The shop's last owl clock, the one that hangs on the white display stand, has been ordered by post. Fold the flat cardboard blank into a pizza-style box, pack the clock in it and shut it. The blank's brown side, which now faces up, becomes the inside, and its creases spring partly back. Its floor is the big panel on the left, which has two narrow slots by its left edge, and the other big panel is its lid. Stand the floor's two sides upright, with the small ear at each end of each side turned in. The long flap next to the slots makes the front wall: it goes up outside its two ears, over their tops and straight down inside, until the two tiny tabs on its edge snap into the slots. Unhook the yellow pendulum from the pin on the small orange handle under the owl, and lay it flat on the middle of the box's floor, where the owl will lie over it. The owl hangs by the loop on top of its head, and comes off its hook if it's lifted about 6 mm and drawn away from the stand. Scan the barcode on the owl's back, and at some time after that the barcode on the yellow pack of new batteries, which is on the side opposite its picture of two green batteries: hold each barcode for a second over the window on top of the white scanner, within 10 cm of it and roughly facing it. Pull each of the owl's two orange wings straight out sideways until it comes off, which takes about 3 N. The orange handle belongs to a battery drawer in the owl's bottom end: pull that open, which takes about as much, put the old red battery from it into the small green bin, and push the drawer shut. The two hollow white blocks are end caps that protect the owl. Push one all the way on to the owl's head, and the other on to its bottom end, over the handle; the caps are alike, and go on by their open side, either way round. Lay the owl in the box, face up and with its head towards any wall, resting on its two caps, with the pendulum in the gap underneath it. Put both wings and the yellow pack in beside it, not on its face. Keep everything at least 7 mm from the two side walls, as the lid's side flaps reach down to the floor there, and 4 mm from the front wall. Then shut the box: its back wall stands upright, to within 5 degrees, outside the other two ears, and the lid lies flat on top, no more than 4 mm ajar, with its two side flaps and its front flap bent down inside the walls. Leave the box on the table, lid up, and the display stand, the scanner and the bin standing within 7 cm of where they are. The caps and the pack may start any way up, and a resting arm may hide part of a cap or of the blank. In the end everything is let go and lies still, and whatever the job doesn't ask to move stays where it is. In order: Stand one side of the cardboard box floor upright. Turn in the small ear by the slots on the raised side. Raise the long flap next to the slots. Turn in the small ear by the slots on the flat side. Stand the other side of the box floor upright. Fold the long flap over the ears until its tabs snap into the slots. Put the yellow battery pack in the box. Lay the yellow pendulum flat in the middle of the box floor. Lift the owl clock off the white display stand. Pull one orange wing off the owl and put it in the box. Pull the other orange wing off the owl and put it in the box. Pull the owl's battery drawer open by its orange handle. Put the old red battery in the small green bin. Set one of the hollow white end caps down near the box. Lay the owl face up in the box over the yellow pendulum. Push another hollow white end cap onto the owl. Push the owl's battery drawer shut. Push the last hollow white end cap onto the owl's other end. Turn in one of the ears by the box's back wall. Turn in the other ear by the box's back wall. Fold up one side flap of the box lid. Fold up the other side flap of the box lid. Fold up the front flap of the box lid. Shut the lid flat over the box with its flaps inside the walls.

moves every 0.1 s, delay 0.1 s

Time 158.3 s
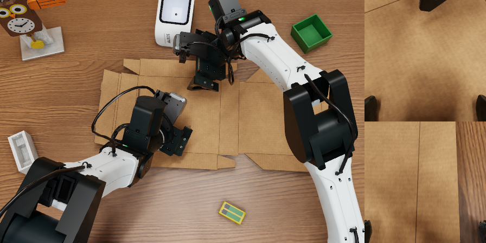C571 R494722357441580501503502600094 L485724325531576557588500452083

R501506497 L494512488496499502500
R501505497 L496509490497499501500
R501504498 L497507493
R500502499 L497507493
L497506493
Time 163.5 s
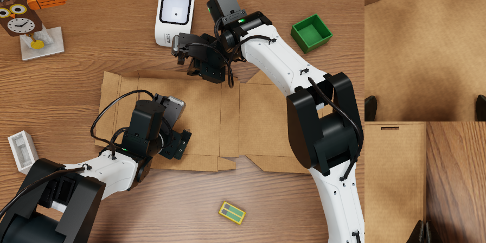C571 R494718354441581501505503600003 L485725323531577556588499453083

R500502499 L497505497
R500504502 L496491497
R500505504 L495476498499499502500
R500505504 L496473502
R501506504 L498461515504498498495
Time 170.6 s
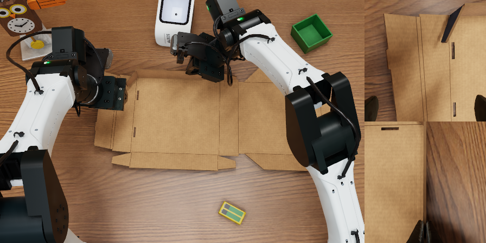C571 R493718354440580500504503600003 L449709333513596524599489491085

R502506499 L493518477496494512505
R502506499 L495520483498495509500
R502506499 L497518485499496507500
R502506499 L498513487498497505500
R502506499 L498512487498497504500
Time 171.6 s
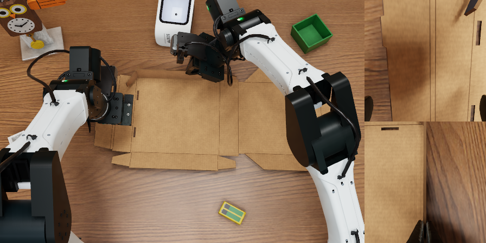C571 R493718354440580500504503600003 L449719329504597525600497495090

R502506499 L500517486496498503500
R502505499 L500515486496498503500
R502506499 L500512487495498503500
R502506499 L499510488496498503500
R502506499 L499510488496499503500
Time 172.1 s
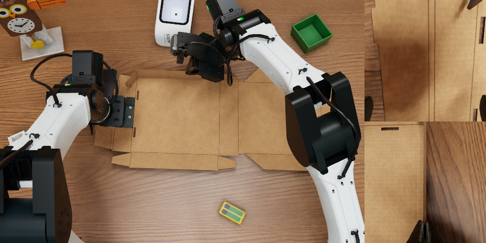C571 R493718354440580500504503600003 L449721328504597524600497495090

R502506499 L499509489496499503500
R502506499 L499509489496499503500
R502506499 L499507490497498503500
R502506499 L499505493498499502500
R502505499 L499502496
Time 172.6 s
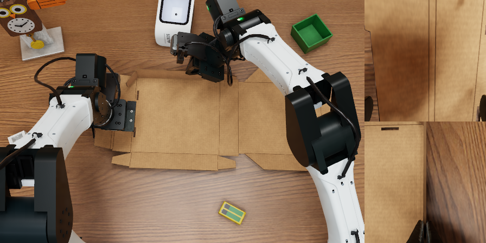C571 R493718354440580500504503600003 L449723326502598522600499496090

R502506499
R502505499
R502506499
R502506499
R502506499 L509494505502500499500
R502505499 L517488509503500499500
R502506499 L519482508503500499500
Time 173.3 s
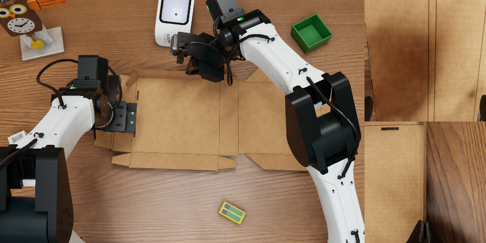C571 R493718354440580500504503600003 L451723325501598521600500495090

R502506499 L515476508503499500500
R502506499 L513473508504499499489
R502506499 L515472507504499498489
R502505499 L518474506504500497483
R502506499 L520477504504500497488
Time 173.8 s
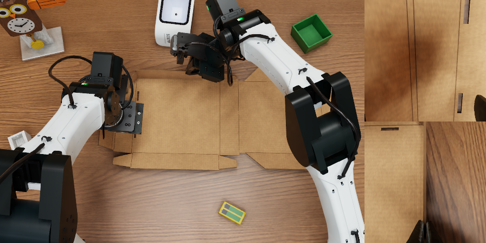C571 R493718354440580500502502600003 L454720323498598518600503496077

R502505499 L519480505504500497482
R502505499 L517482506505500497488
R502506499 L518486508505499497494
R502505499 L524490508505500496500
R502505499 L523490507505500495500
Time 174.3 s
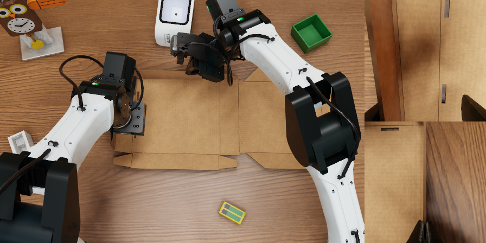C571 R493718354440580500502502600003 L458718322496598517600505496057

R502505499 L520490507504501494500
R502505499 L510474503503501492500
R502505499 L501457499503502492500
R502505499498502499498 L490454485502498480488
R502505499498502499498 L478458479503494470489
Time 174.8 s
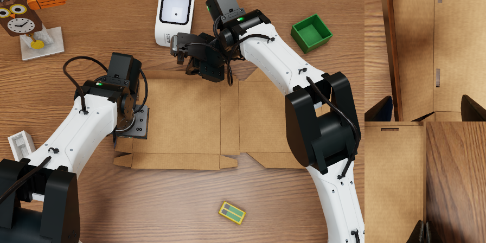C571 R493718354440580500502502600003 L459712317500599514600501498051

R502505499498502499498 L471476464498490459481
R502505499 L476494450494492452485
R502505499 L491507459497495455485
R502505499 L503510474503498461492
R502505499 L515516493506502473500
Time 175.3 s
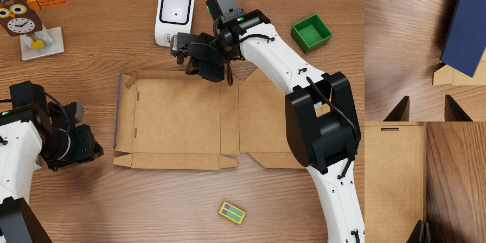C571 R493718354440580500502502600003 L445711300543590509587456522025

R502505499 L519523503506503483500
R502505499 L519524510506503490500
R502505499 L519525508503501493500
R502505499 L515515504501501494500
R502505499 L510505501500499494500
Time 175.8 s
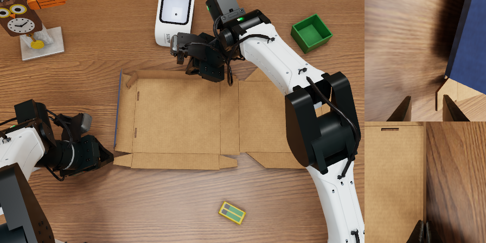C571 R493718354440580500502502600003 L450723301553584511582446518025

R502505499 L505498503501499496500
R502505499 L505497503502499496500
R502505499 L504497503502500496500
R502505499 L504497503502500496500
R502505499 L503497503502500497500
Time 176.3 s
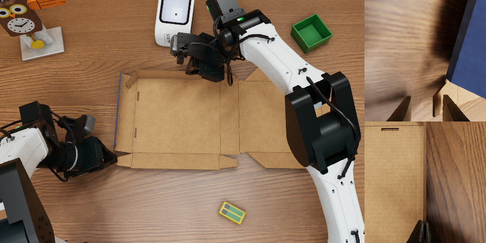C571 R493718355440580500502502600003 L451723301555583512581444519025

R502505499 L502498502
R502505499 L501499502
R502505499
R502505499
R502505499
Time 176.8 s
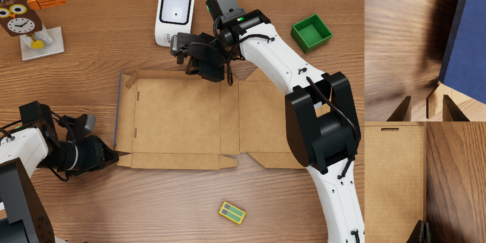C571 R493718355440580500502502600003 L451722301556582513580442518025

R502505499 L506500499
R502505499 L513499498501499501500
R502505499 L515493498
R502505499 L513484501499497500500
R502505499 L511479504500497500500
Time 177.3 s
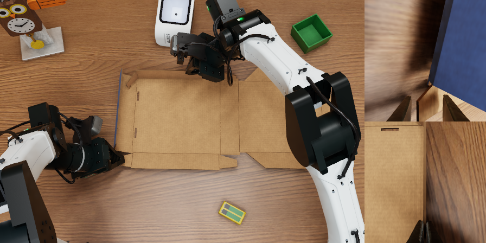C571 R493718355440580500502502600003 L455722301556582513580443517025

R502505499 L512479504
R502505499 L515480505
R502505499 L517481506502498500500
R502505499 L512485505
R502505499 L506489504500497500500
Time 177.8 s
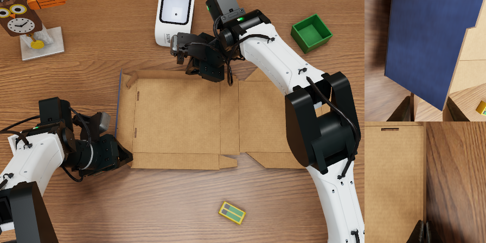C571 R493718355440580500502502600003 L461717301556582512580443518025

R502505498 L495476500
R502505499 L488460497
R502505498 L483459502515508506512
R502505499 L479467509529517511512
R502505499 L482483503535525516520
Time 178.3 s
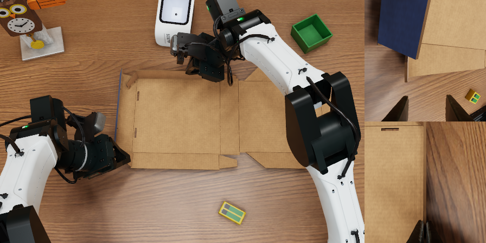C571 R493718355440580500502502600003 L458708298555582515581443512036

R502505498 L484495498536530519515
R502505499 L486505492536532521521
R502505498 L486507492536533521515
R502505498 L486507492536533522522
R502505498 L487507493536533522515
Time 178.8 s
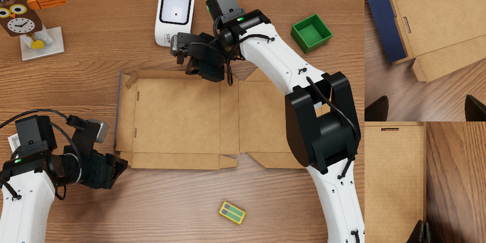C571 R493718355440580500502502600003 L454709297547581536585469458072

R502505498 L493513496529528518512
R502505498 L499519500523523514506
R502505498 L504525503514515508500
R502505498 L506530503506508504500
R502505498 L508532503500504501500
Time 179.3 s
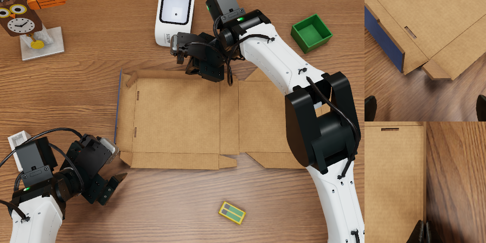C571 R493718355440580500502502600003 L452718298543576549574501433084

R502505498 L510531502
R502505498 L507521500
R502505498 L503511497497498500500
R502505498 L500503498
R502505498
